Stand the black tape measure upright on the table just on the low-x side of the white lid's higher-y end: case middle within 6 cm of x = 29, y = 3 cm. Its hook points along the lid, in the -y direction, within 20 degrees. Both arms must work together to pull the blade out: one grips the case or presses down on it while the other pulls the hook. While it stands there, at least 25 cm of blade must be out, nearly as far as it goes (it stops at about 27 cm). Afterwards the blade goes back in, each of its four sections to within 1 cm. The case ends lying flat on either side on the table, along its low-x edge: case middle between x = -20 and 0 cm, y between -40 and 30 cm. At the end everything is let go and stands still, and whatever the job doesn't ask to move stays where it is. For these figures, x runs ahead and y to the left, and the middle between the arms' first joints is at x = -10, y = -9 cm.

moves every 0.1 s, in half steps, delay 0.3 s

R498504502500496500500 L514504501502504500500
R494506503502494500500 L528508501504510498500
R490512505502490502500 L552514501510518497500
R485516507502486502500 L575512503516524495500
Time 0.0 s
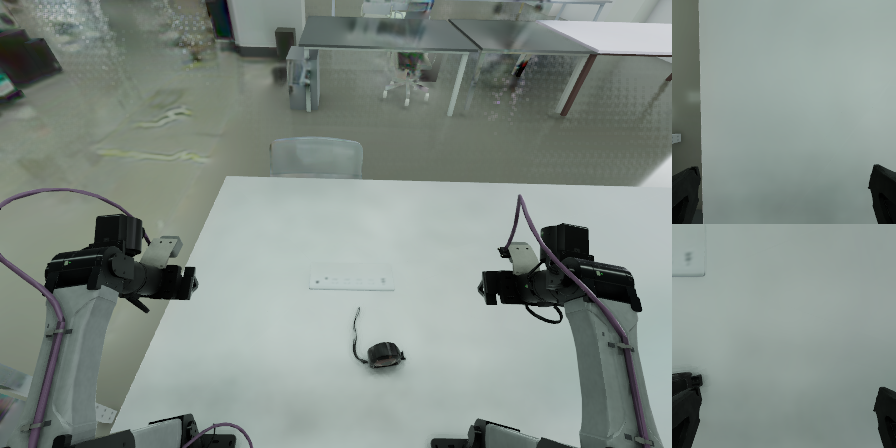C546 R597643337501588548600500498090 L410645341502589545600500496090

R484510505504486502500 L569504504518522494500
R483508508506484503500 L571502508517522492500
R481508508508482503500 L577506509517522490500
R477510508508480503500 L591512506517528488500
R480504506508482503500 L569504506515520489500
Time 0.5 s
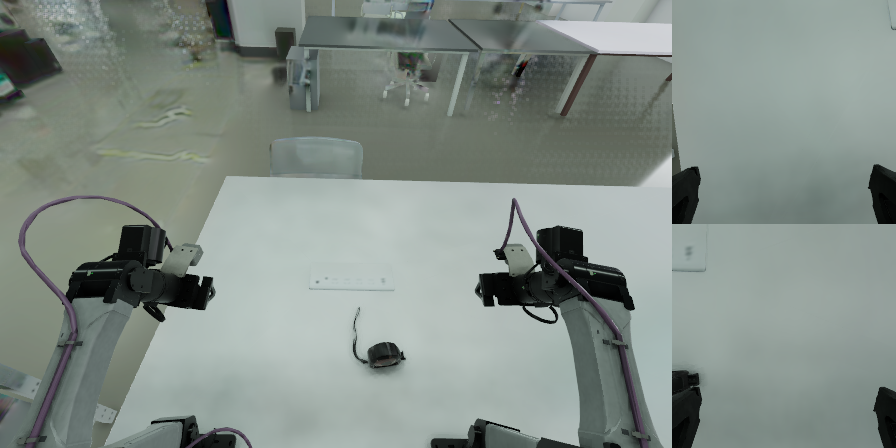C546 R596647339499588547600500503090 L421650340509588547598499482090

R478504506508482503494 L567502504515518489500
R477506508508480503494 L573504503515522489500
R474510506508478503500 L590514496515528489500
R476506506508482503500 L570506498513520491500
R474504506508480503500 L570504500513520489500
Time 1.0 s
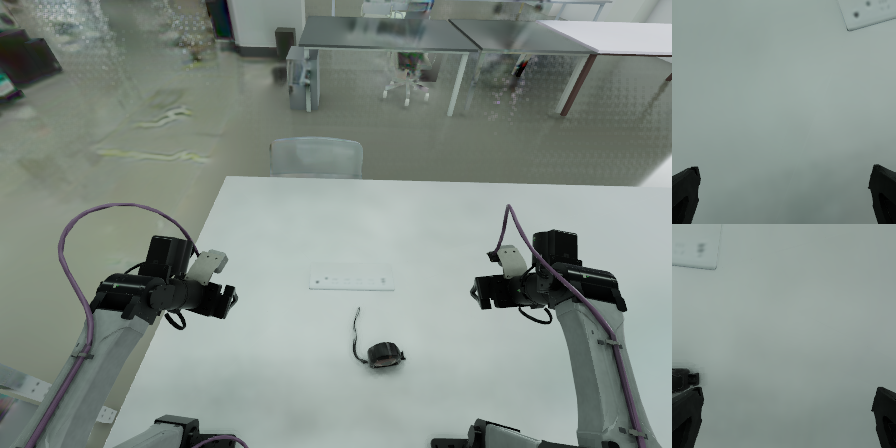C546 R594650340494587549599500511084 L435654339520585548594497466090

R475504508508480503500 L574504501513522489500
R471508509509476505500 L586512496513526489500
R472506507507480505500 L568506498511520489500
R472508507509480505494 L570506498513520489500
R471508509508478503494 L576506497513522489500
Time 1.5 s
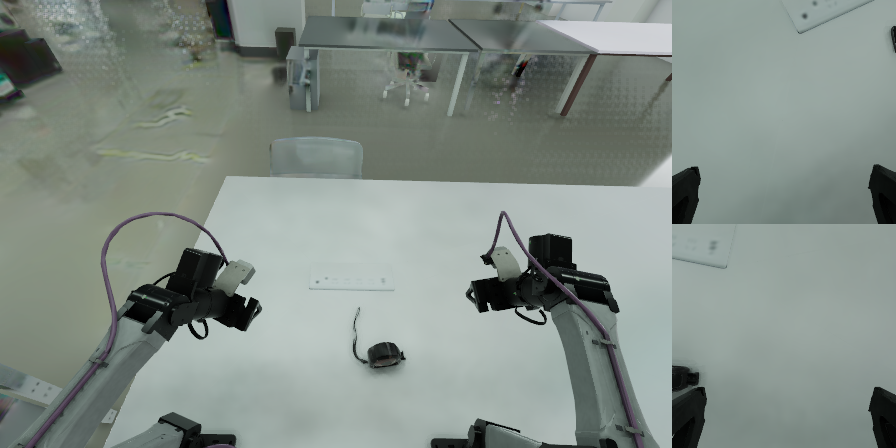C546 R592653342489586550598501520084 L450660337531583546586496450090

R469512509508476503500 L592512492513528489500
R472504507508480503500 L570506498511522489500
R472506507509480505500 L570510502511520489500
R472508507509478505500 L576514499509524489500
R468512507507476505500 L592520492509530489500
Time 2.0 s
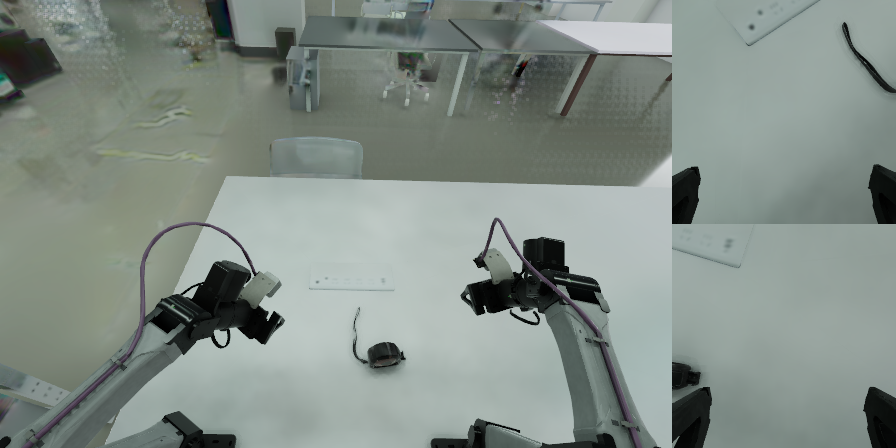C546 R590656343484585551596501529079 L463663334541580544577495437090

R472506507507480505500 L574514495507524491500
R470506507507480505495 L574512495509524489500
R470512507507478505495 L580512493511526489500
R468518507505476506500 L593520488511532489500
R472514507505480506500 L574516491509526491500
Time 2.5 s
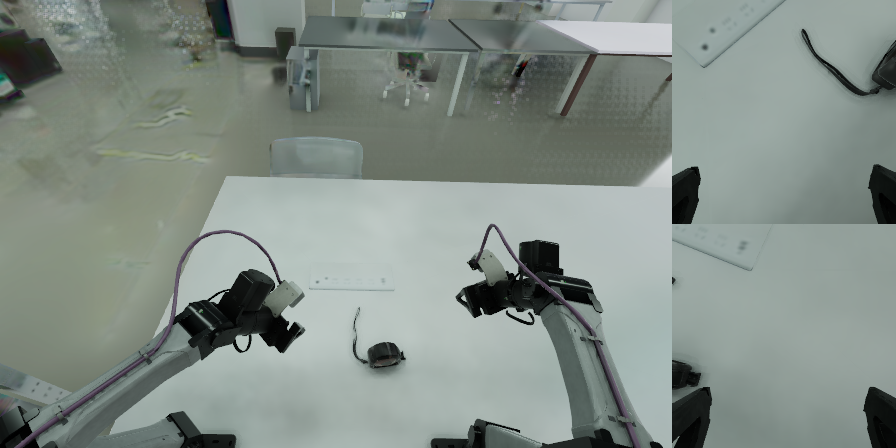C546 R587658345478583552593501538077 L476669332549578539567495426090

R473512509505478506500 L574514491509528491500
R471514509505478506500 L578514491509530491500
R469520509505476506500 L593522484509536491500
R470516505503480506500 L573516487507528491500
R472514507503480506500 L573512487509528491500
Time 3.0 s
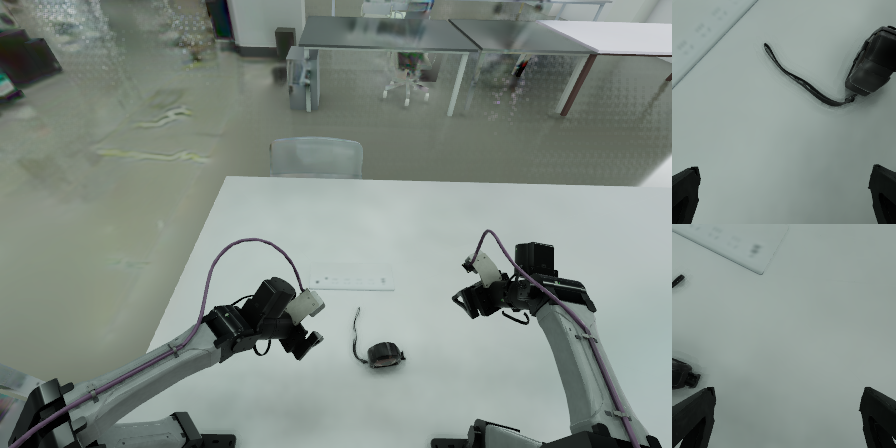C546 R585660346473581552589500547075 L489674330557575533554496416090

R470512507505478506500 L577512487509530489500
R470518507505478508500 L591524480509536491500
R468520505503476508494 L597526479507538491500
R468518505503478508494 L597516483509536489500
R470514505503478506500 L591500490511532487500
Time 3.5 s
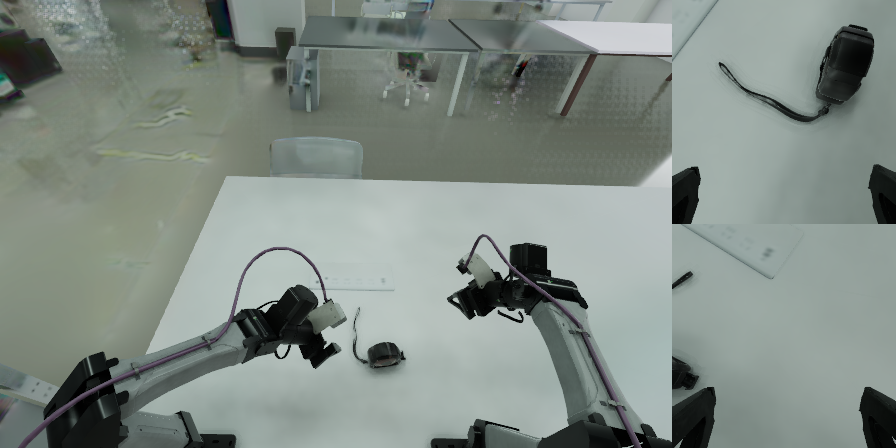C546 R582663348468580550584499555075 L502683326561576523539496408090

R472514503503480506500 L582490493511528485500
R474512502503482506500 L570488494509524485500
R474512500503484506500 L562488494507522487500
R476510500501486508500 L554490495507520487500
R478508498501488508500 L546486496507516489500
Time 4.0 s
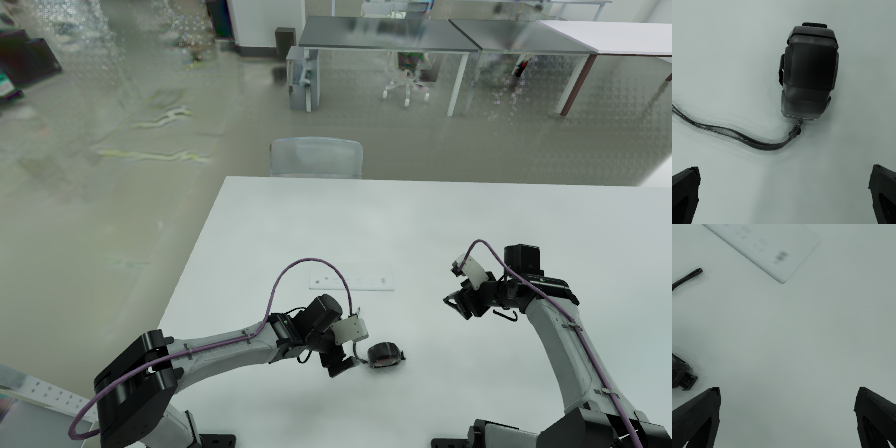C546 R580666349463579549579499562069 L514690323564575513524497403090

R478506498499490506500 L542486496505514489500
R480508496499490506500 L540484496505514489500
R480508498499490506500 L542486498505514491500
R480508498499488506500 L540490496503514492500
R480510498499488506500 L540490494503514492500
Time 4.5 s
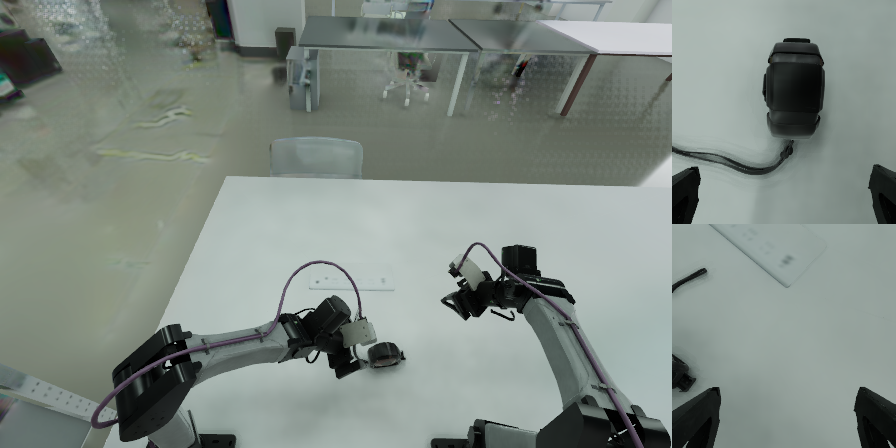C546 R579667350461578548576498565069 L519692322566574510518498402090

R480508496499490506500 L532490495503512492500
R481506494499492506500 L528486495503510492500
R481504494499492508500 L526482498503508492500
R481504494499494508500 L526482498503508492500
R483502493499494506500 L524482498503506492500
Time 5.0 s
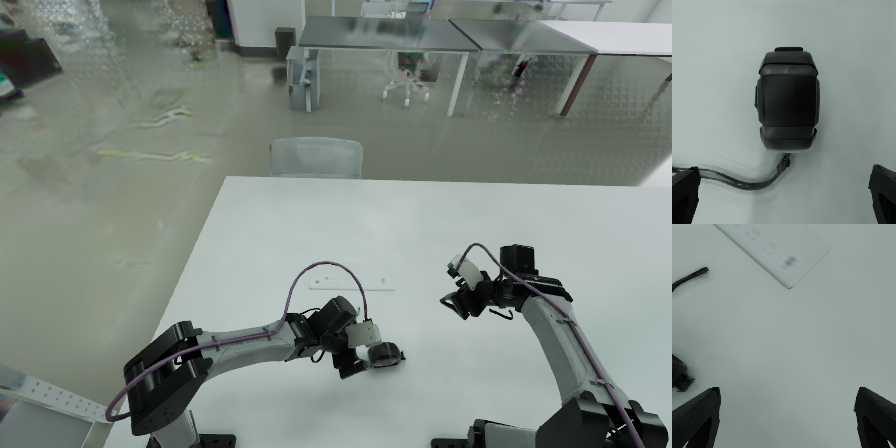C546 R578668350460578548574498567069 L521693322566575508514498401090

R485502493497496506500 L524482498503506492500
R489500495 L520486498503506494500
R494502497 L512490501502504496500
R498502496 L506496499
R500504496
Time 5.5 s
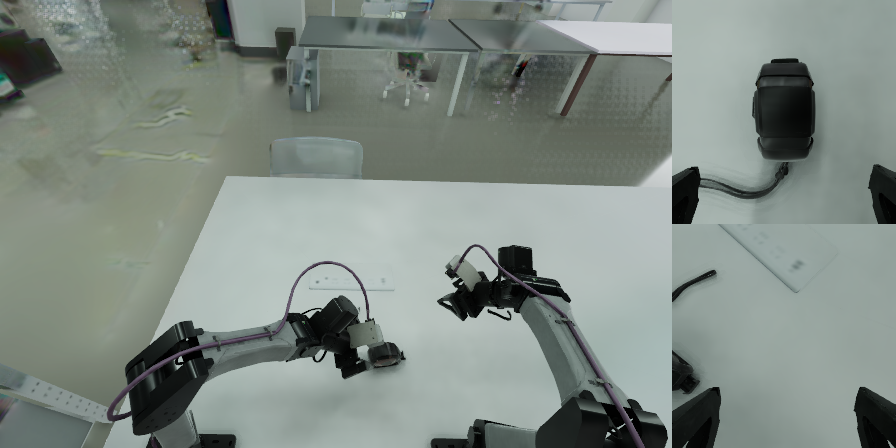C546 R577668350457577547573499568069 L523692322568573508513499401090

R500502496
hold
hold
hold
hold
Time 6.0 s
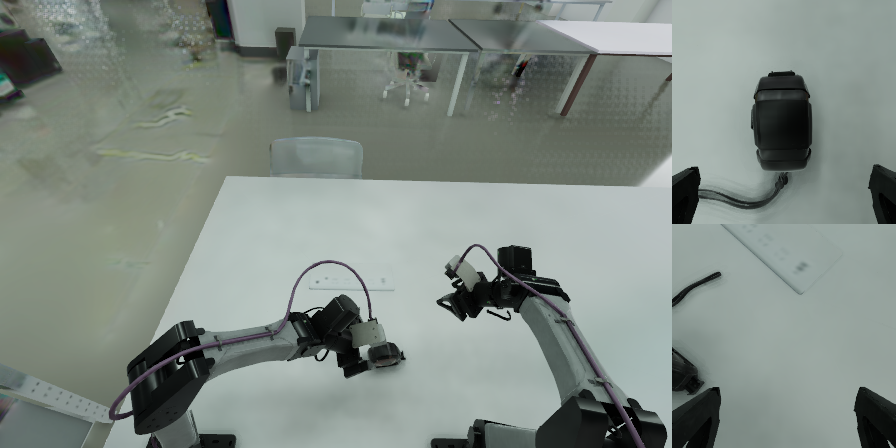C546 R576668350455577546573501569069 L524691322569572507511499401090

hold
L514512505500498498495
L531524509502498496495
L545538512502496496490
L547540514502496496492
L542528516502494496495
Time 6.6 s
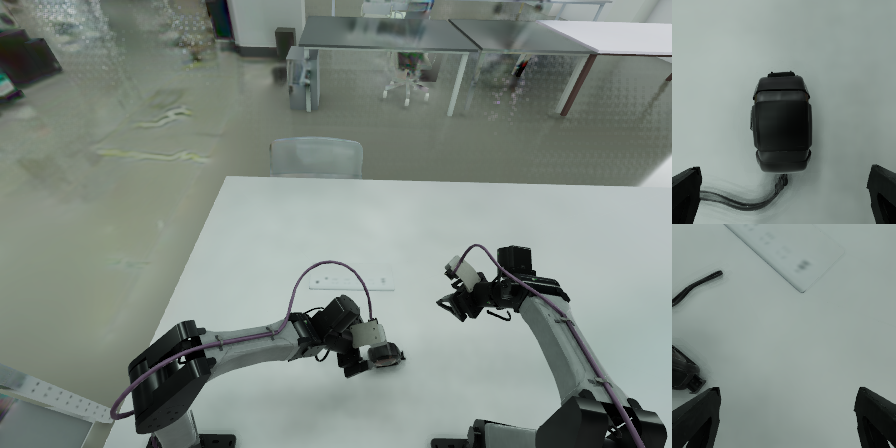C546 R576668349455577546573501569069 L526693322569572507511499401086

L536516519504492496495
L530510519504490496500
L526510518504492496500
L517510514502492498500
L509512513502492500500
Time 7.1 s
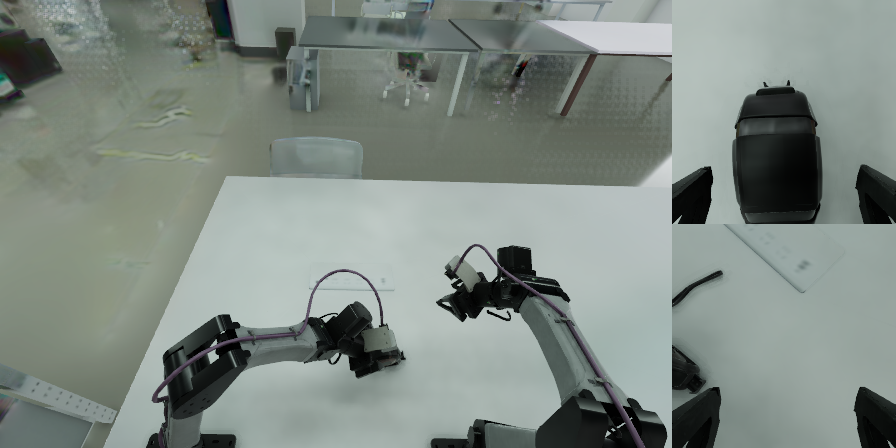C546 R576668349455577546573501569069 L533700322570571506509499400075

L505510512500492500500
L505514510500492502500
L505516508500494502500
L503518508500494504500
L501512508500494502500
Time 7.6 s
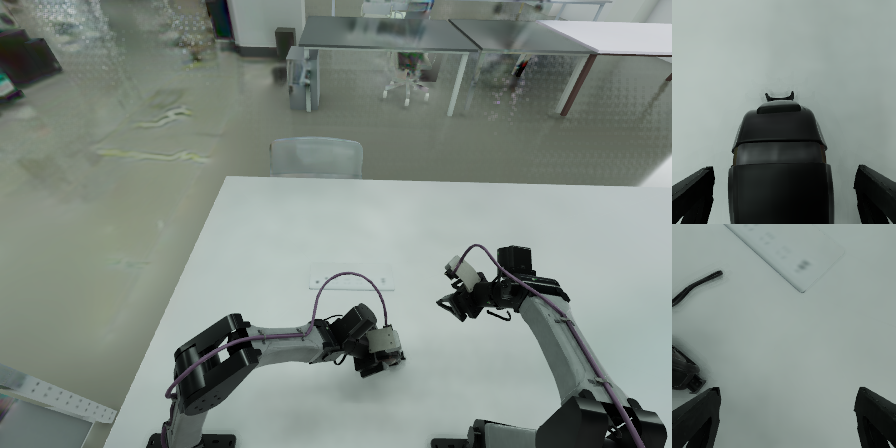C546 R576668349455577546573501569069 L536703323570571506510499401074

L501506510500494502500
L501502510500494502500
L499500510500492502500
L497504508500492502500
L495506507500494502500
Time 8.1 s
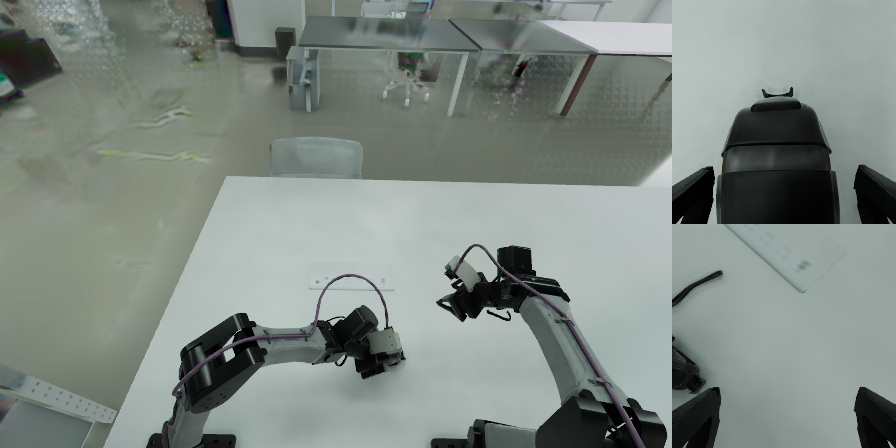C546 R576668349455577546573501569069 L537705323570571506510499400074

L494506505
L496504504
L496504502
L496504500
L496504500
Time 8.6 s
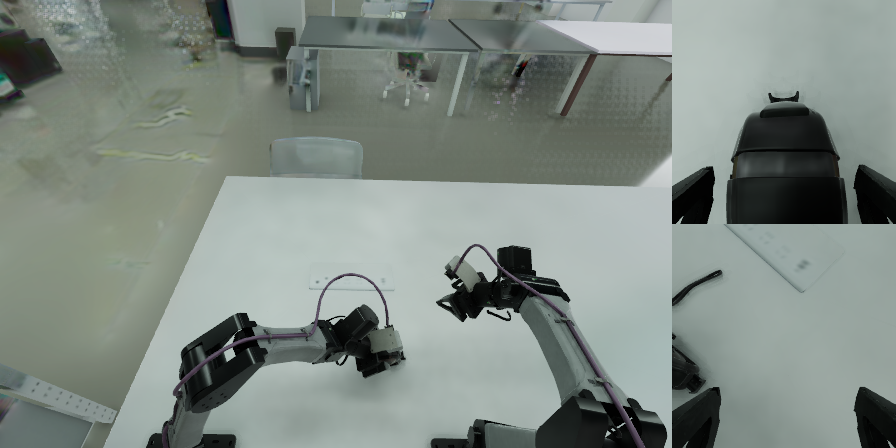C546 R576668349456577546573501569069 L537705324569572508512499401074

L498504500
L498504498
L496504498
L496504498
L496506498
L498504498
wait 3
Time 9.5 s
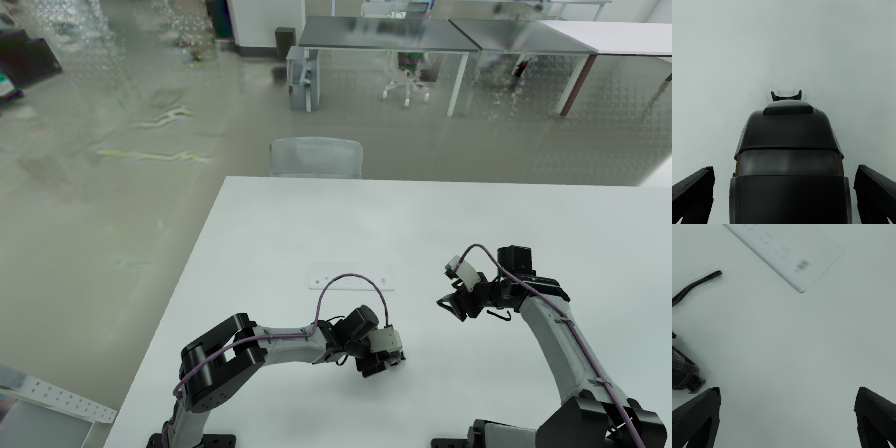C546 R576668349456577546573501569069 L537705324569572508512499401074

L498502500500500500460
L498502500500500500460
L500500500500500500460
L500500498500500500460
L500500500500500500460
L500500500500500500460
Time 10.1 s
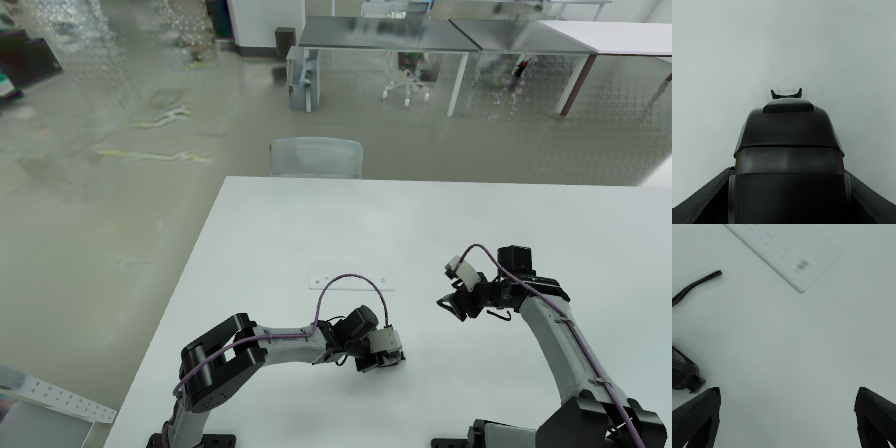C546 R576668349456577546573501569069 L537705324569572508513499401049

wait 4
R494504503502496500500 L511476509504500496490
R486506503 L520452518507502489490
R474512504502490502500 L528430538509504485490
R468518505502488502500 L535410555511506483490
R476518502500492502500 L537412551511508483490
R468526501498490504494 L530418568509510483490
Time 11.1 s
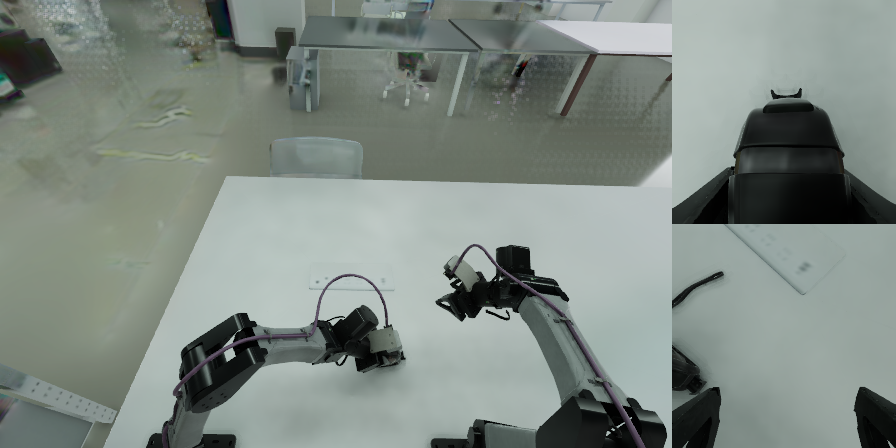C546 R574668350455577545571500570069 L537705324569572508513499401049

R456532500498486504494 L523430572507514487490
R446538501499482506495 L515444581503516492490
R442538501499482506500 L504450590503516492490
R450532503501484508500 L503450578503516490490
R450528503503484508500 L499444572505516488490
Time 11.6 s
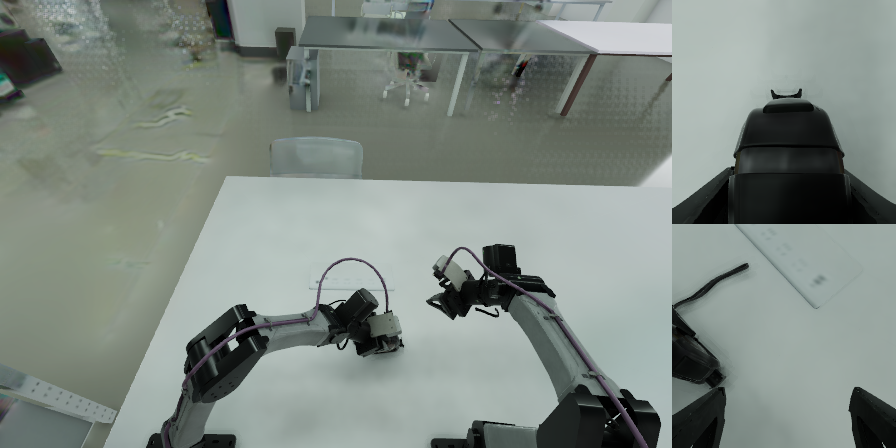C546 R566671351451576542564500577063 L536703336567574507512499401049

R448528503503484508500 L496438571505518484490
R448528503501484508500 L495438575507516483490
R448530503501484508495 L479438576509514483490
R448530503501484508495 L468438573509514483490
R450530501501484508500 L466440563509514485490
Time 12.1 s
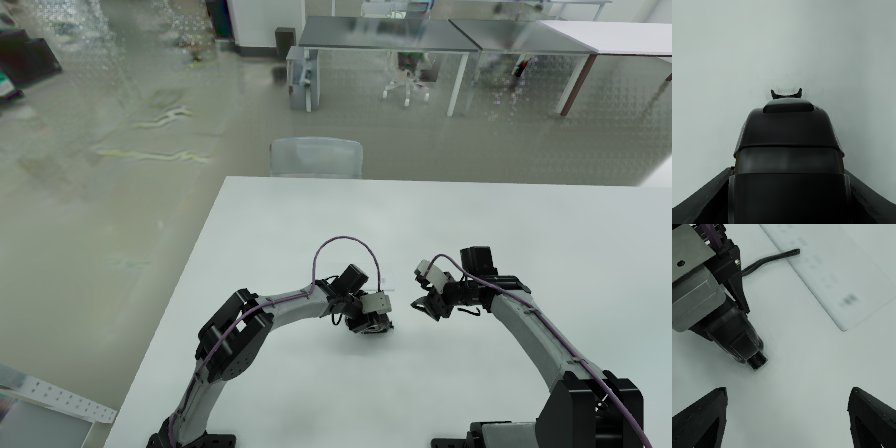C546 R556676352445575537556500583062 L531704351565576503508496400049

R448530501501482510500 L461438554509516483490
R448530501499482510500 L454438546509516483490
R450530499499482508500 L453438538509516483490
R446530499501482508495 L447438531509514483490
R444526501503482508495 L438438524509514483490
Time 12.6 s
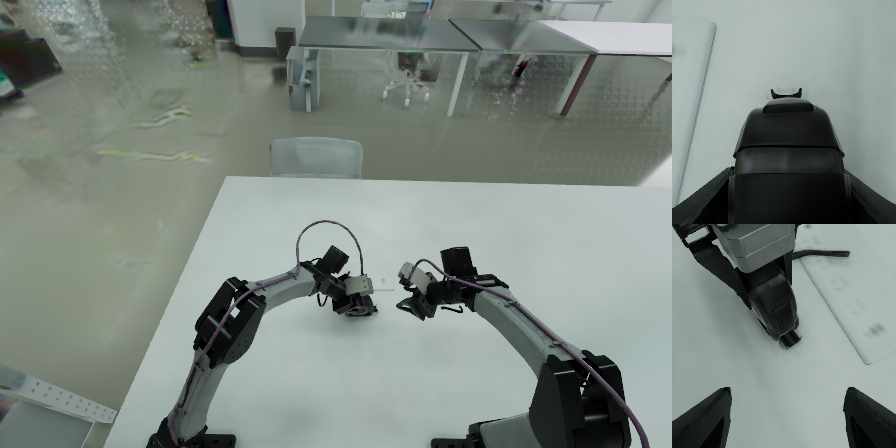C546 R547680354439573531547501588058 L519705363565576502507497400049

R448522501503482508500 L439438516509512485490
R444526501503480510500 L428436507509512487490
R436526506503478510500 L418434503509510489490
R450516507505482510500 L440434499507508491490
R446514507505480510495 L441432493507510489490
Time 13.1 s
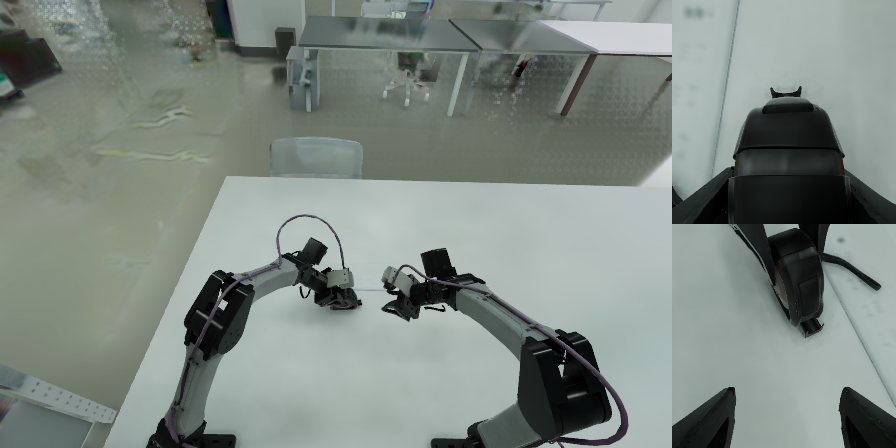C546 R537686354435572524537502593053 L506705368567574499503496400049

R441512509507478509495 L441432487509510489490
R427520511507474511500 L428434476509510489490
R422526509507472511500 L417432473507510489490
R428524507507472509500 L427432472507510487490
R432518508507474509500 L439434471509510485490
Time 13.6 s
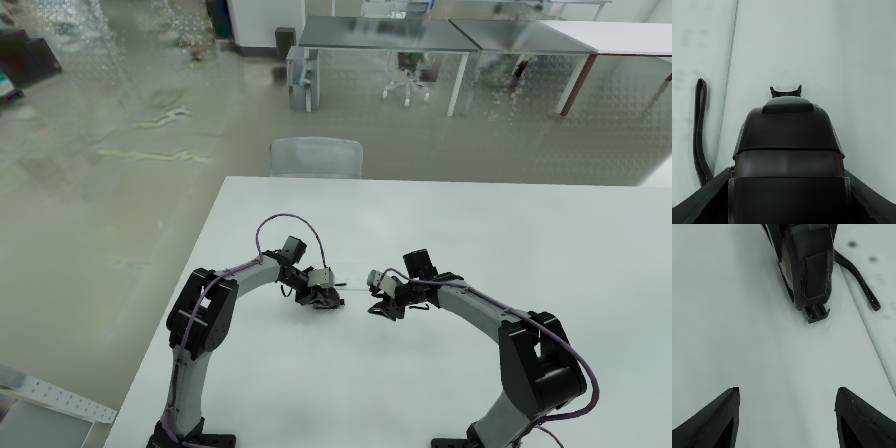C546 R525691355431570516525503597049 L491705368566575499502497400049

R436514508509476511495 L459436470512510483490
R442516505507476511495 L471438468514510483490
R450520503505478510500 L489448467512508483490
R454518502505480508500 L501456470509508483490
R468510499503486508500 L510456479507508483490
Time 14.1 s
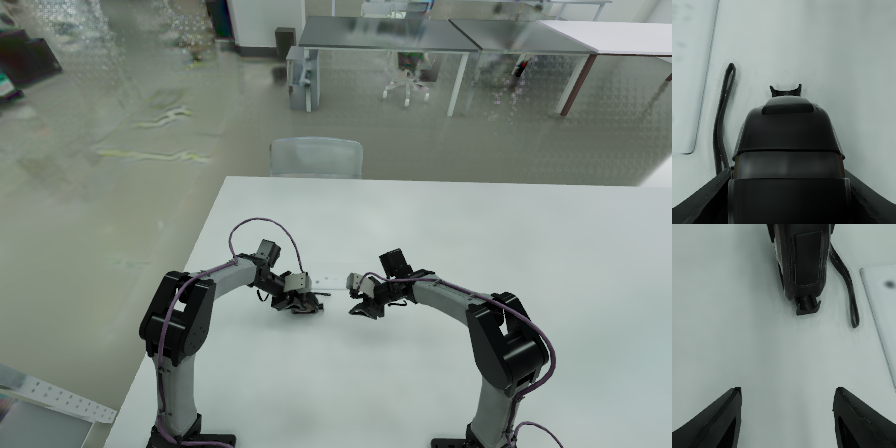C546 R512697357427568507511502599044 L476705363565576499502497400049

R476512496503490506500 L512464483503506486490
R480514496503494506500 L513470485501506486490
R482518498503494506500 L513476485501506486490
R484518497500496504500 L512480483499506486490
R488518497 L510486479497506488490
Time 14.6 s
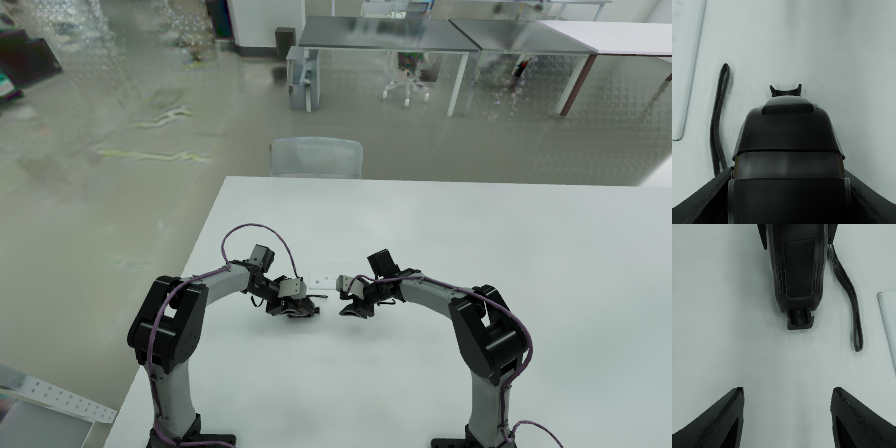C546 R506700358425566503505501600044 L474705361566575502501502400049

R490516497 L508492479495506490490
R490514497 L506496477493506493490
R492514497 L506500475491506493490
R494512497 L506500475491506493490
R496510496 L506500475491506493490
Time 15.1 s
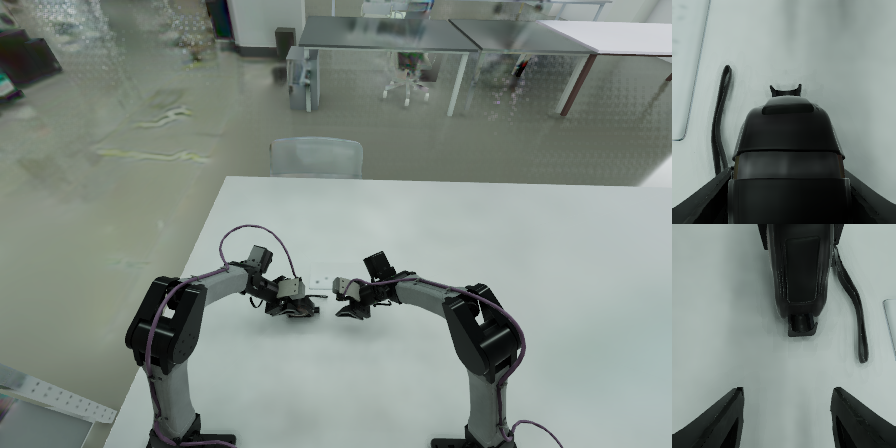C546 R504702358425566503503500600044 L474705361568573502501502400049

R498508496 L506500475491506495490
R500510496 L506500475491506495490
R500510496 L506500475491506495490
R500508496 L506500475491506495490
R501504494 L506500475491506495490
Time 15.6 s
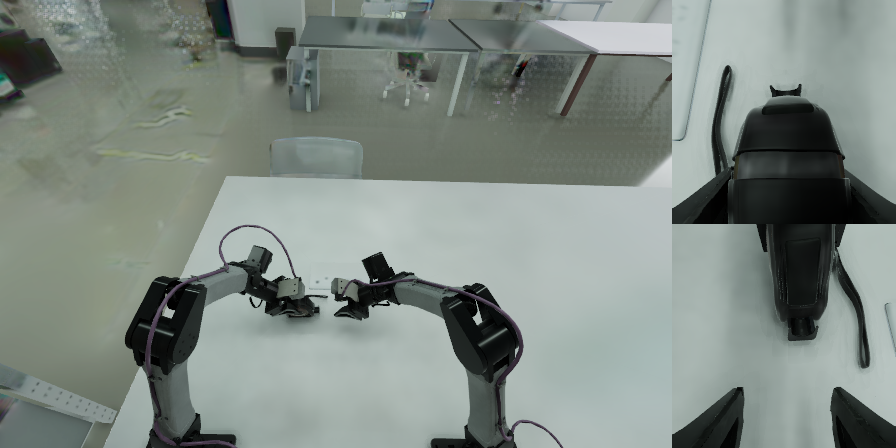C546 R503702358424565503503500600044 L474705361568573502501502400049

R501502494 L506500477491504495490
R501502494 L506500479492504497490
R502502496 L506500481492502497490
R502502496 L506500481492502497490
L506500481492502497490
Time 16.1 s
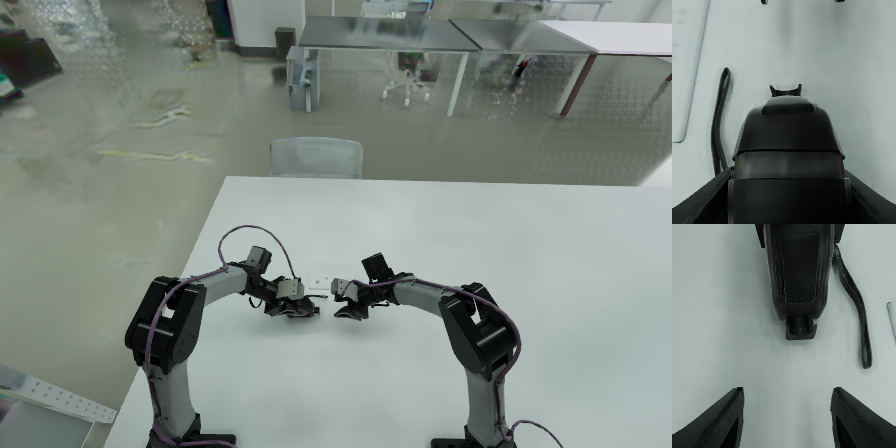C546 R503703358424565502503500600044 L474705361569572502500503400049

L506500481492502497490
L506500481492502497490
L506500481492502499490
L506500481492500499490
L506500481492500499490
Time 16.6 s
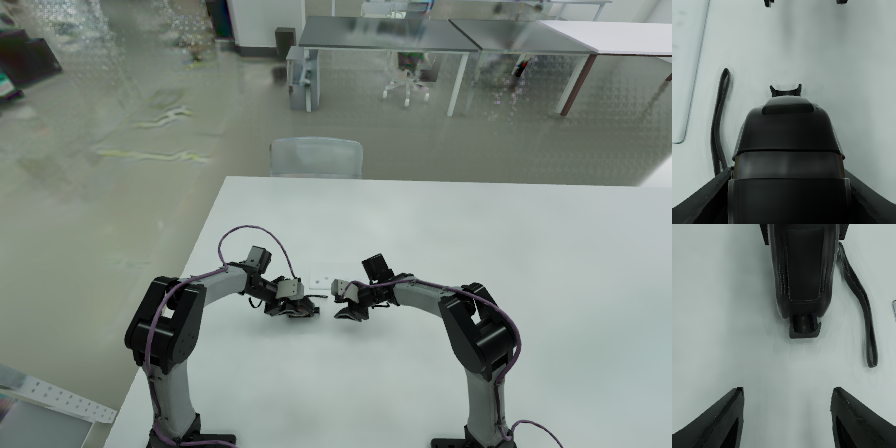C546 R503704357424565502503501600044 L474705360570572502499503400049

L506502481492500499490
L506502481490502499490
L506500481490502499490
R483506510502500502500 L505502488490500499490
R463514517 L503502494490500499490
R448524523 L502502498490502499490
R442524525 L500502500490502499490
R452516526506502501500 L500502502492500499490
R461510530508504501500 L500502502494500499490
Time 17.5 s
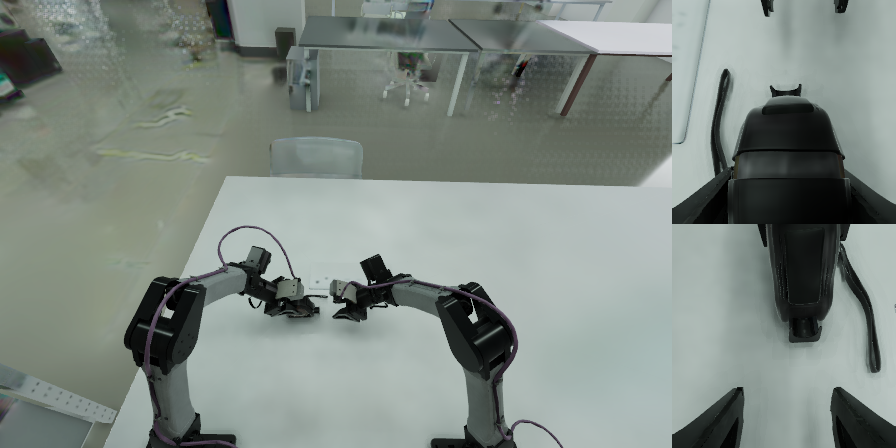C546 R499706357424565500502502600044 L474705360570572502499503400049

R469506533510506501500 L500502502494500499490
R473506533510506499500 L500502502494500499490
R478504528508504499500 L500502502494500499490
R482506522506504499500 L500502502494500499490
R485510515504502498500 L500502502494500499490
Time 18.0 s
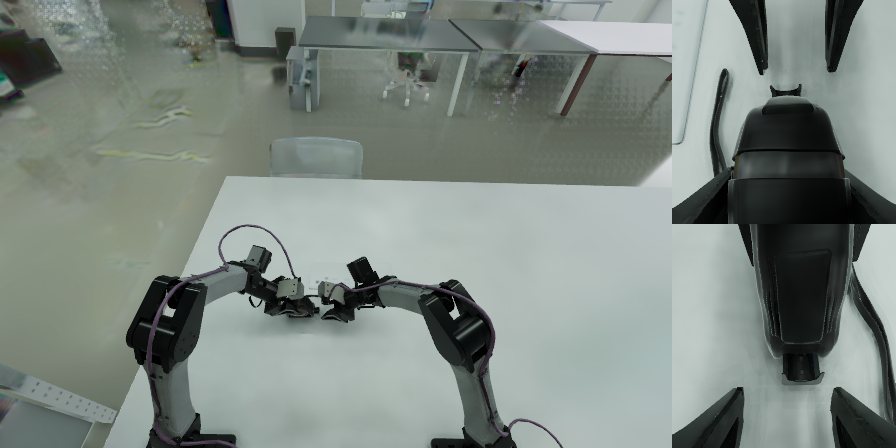C546 R492709359423564500502502600044 L474705361570572500498502400049

R487514509
R487516507502502496500
R489512509
R493508513
R493502517506504497500
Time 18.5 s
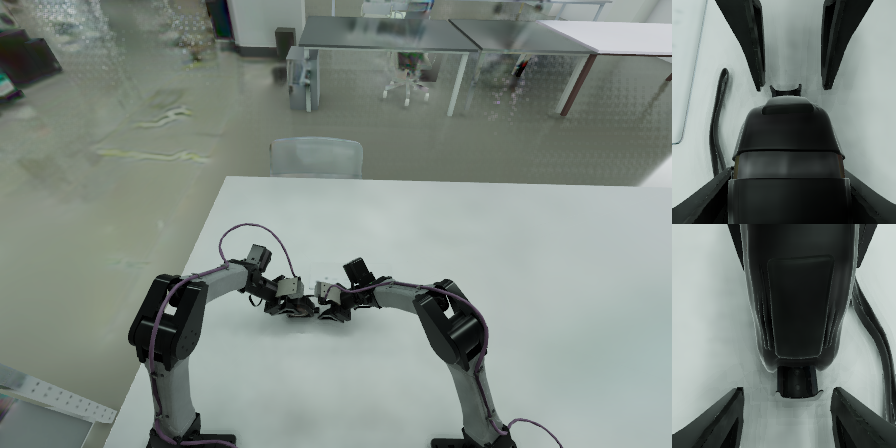C546 R490711359423564499501502600044 L474705361570572499498500400049

R496500518506504497500
R496500518506502497500
R495500516506502497500
R495502512
R499504506
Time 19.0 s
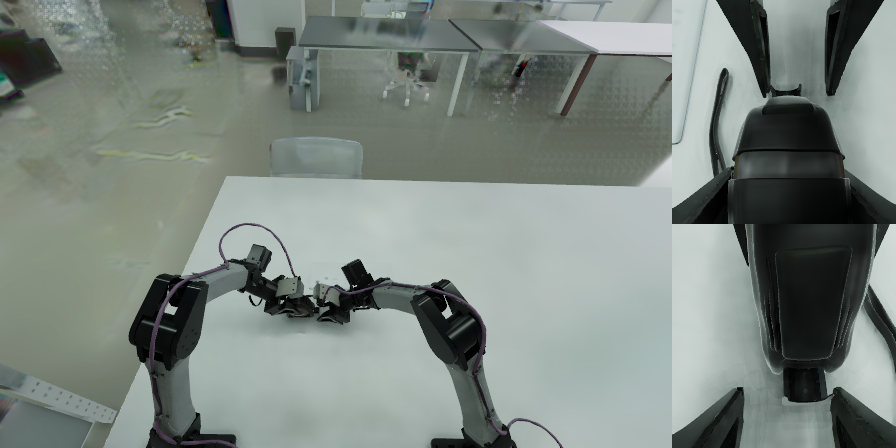C546 R489712359423564500502503600044 L474705361570571498498499400049

R500504502
hold
hold
hold
R500498500500500502460
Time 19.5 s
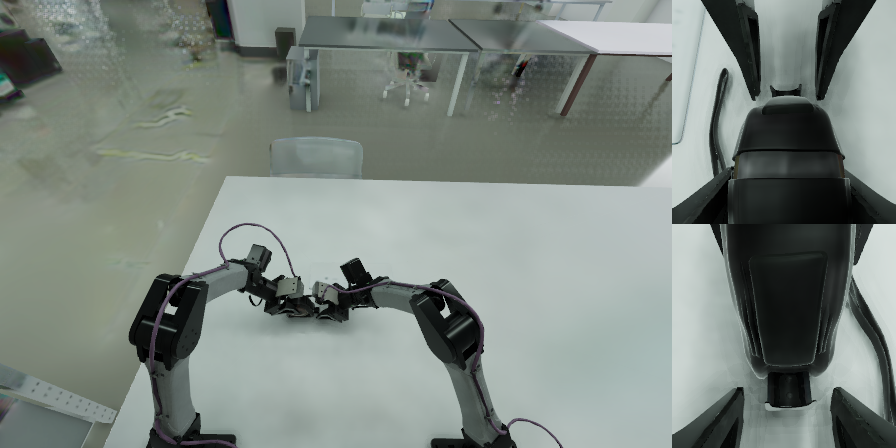C546 R489712361424565502503501600044 L474705361570571498498499400049

R500498500500500502460
R500500500500500500477
R500498498500498502478
R500498498500498502478
hold
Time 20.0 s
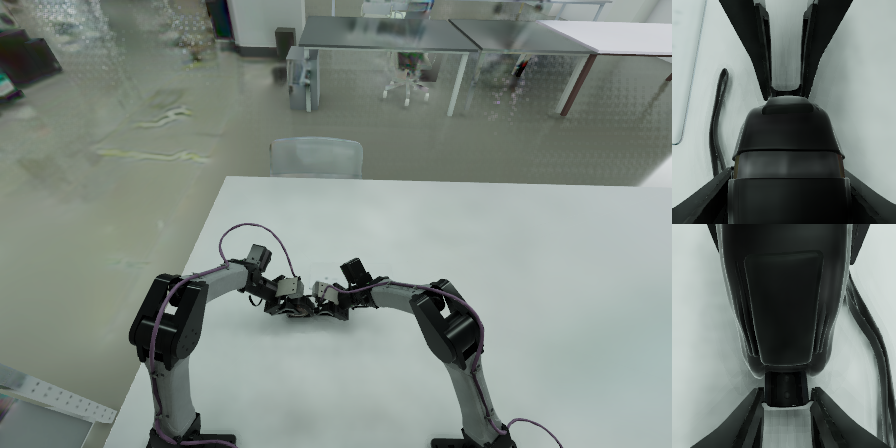C546 R489712361424565502503501600023 L474705361570571498498500400049

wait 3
R518498498
R536498497
R564498494502494502490
R588496492504494502490
R582496493506494497490
R586496492508492497490
R588496492510492495490
R586496492510492495490
R590496494510492495490
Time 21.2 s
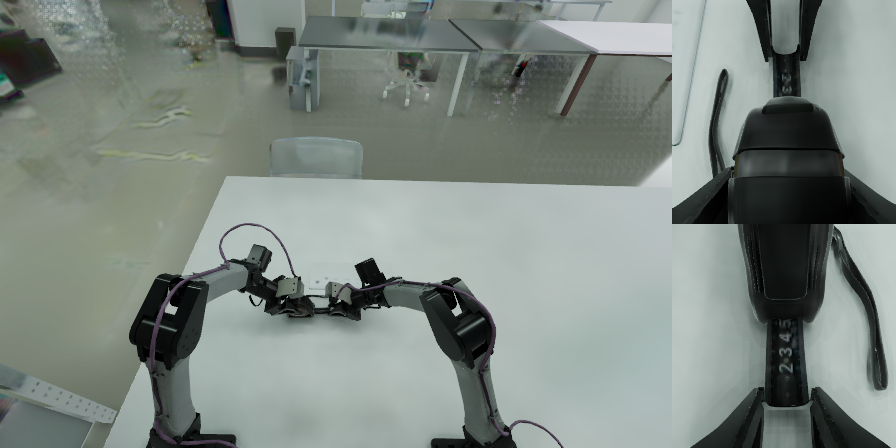C546 R500712361422563501502501600023 L474705361570571498498499400049

R594498494511492493490
R590498494511492493490
R594498494511494493490
R596500493511494491490
R590500494511494491490
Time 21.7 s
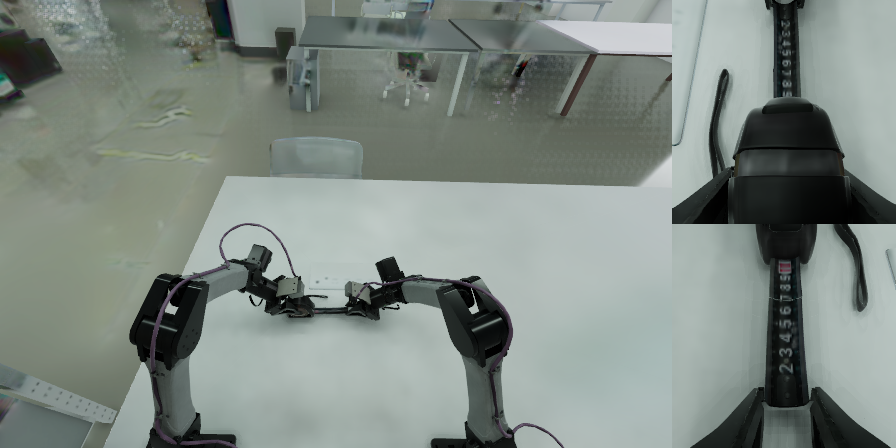C546 R515712361421562500501502600023 L474705361570571498499499400049

R596500493511494491490
R600500493511496489490
R592500494509496489490
R590500494509496489490
R584500494507496487490
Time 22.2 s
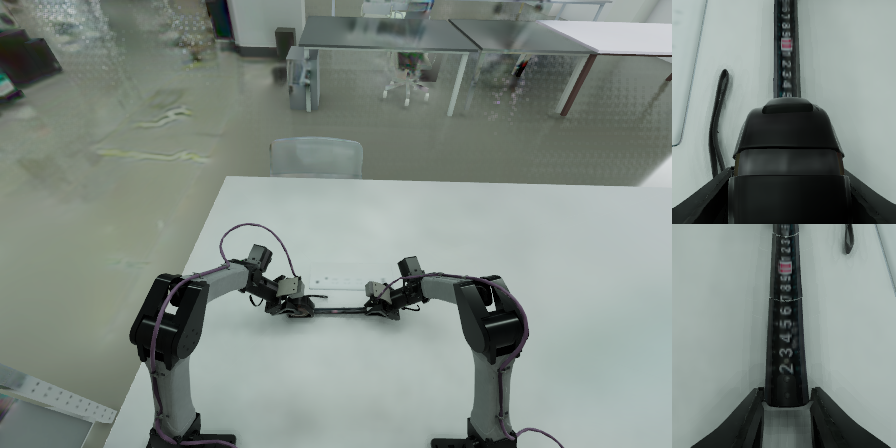C546 R530712360421561500501502600023 L474705361570571498499499400049

R576500497507498487490
R568498500507498487490
R558500501507498487490
R552500501505498488490
R548500502505498489490
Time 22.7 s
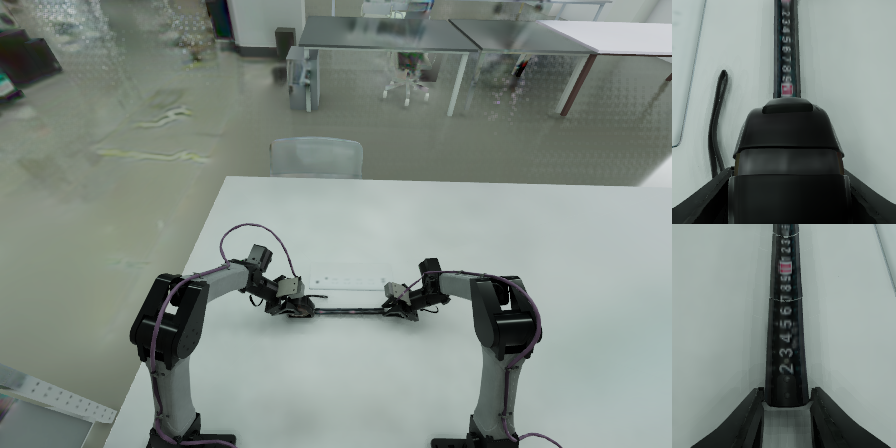C546 R543712360420561500502501600023 L474705361570571498498499400049

R538502503505496489490
R536502503505498489490
R535504505503498490490
R537504505503500490490
R539504505501500490490
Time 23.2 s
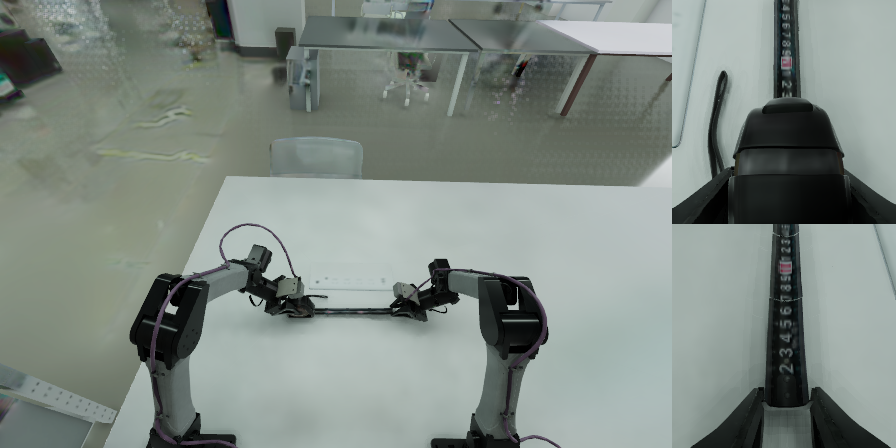C546 R548711359421561500502501600023 L474705361571571498498499400049

R537504505501500490490
R530504503501500490490
R526504504503500492490
R524504504503500492490
R524504504503500492490
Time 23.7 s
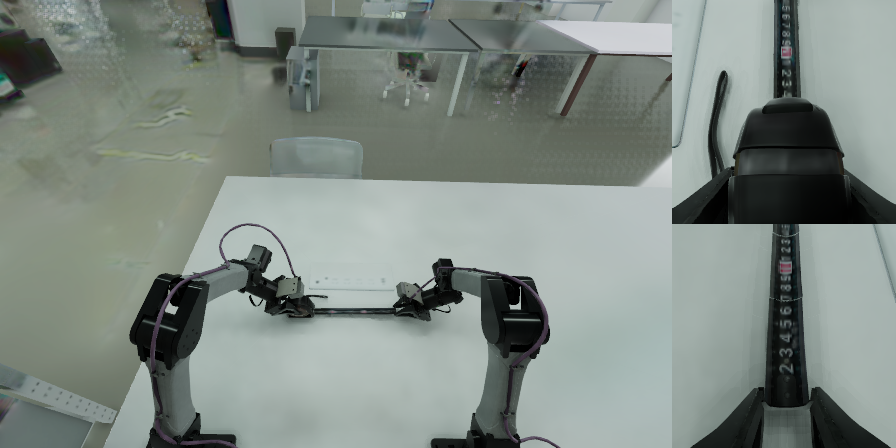C546 R551711359421561500501502600023 L474705361571571498498499400049

R522504504503500492490
R518504504503500492490
R514506505501500492490
R511504505501500494490
R506504503503500494490
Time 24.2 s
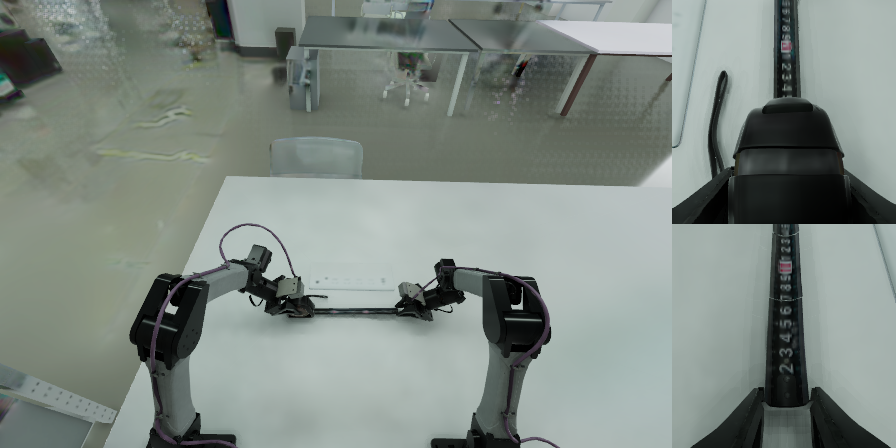C546 R552711359421562500502502600023 L474705361571571498498499400049

R504504504
R504504504
R504504502
R504504502
R504504500
R504504500
R504504500
R504504500
R504504500
R504502500
hold
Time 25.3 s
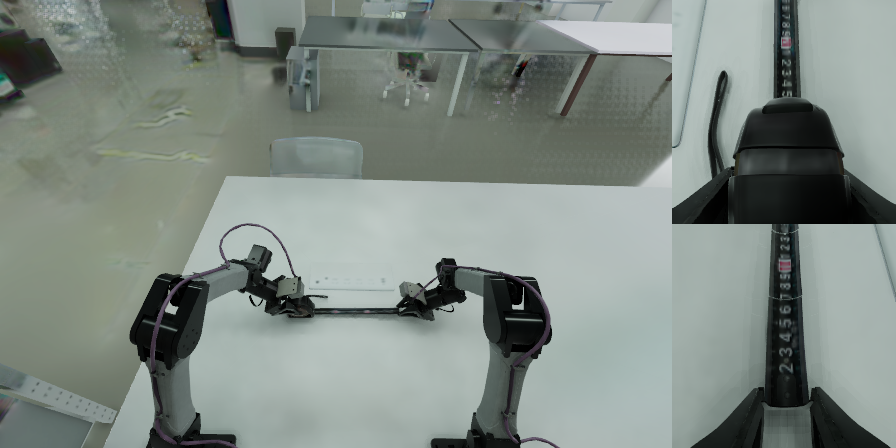C546 R553711359422563500502502600023 L474705361571571498498499400049

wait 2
L498502500
hold
R485500509504500498490
R466500519508502497490
R438498528510504497490
R413494534514504501490 L502502498
